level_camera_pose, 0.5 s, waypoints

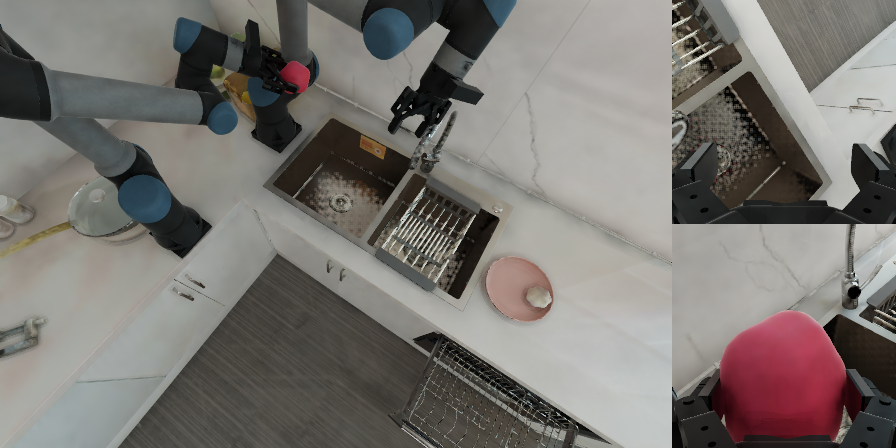R -124 634 749, 81 56 17, 16 6 -99, 69. L 166 577 502, -41 86 -31, -82 -50 -30, 85. Camera 947, 0 91 41, 100 0 0
R469658437581556517516506401069 L541644376459586469418450470085

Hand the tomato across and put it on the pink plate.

R490671423593531522521506402030 L521659412428566481437425480085
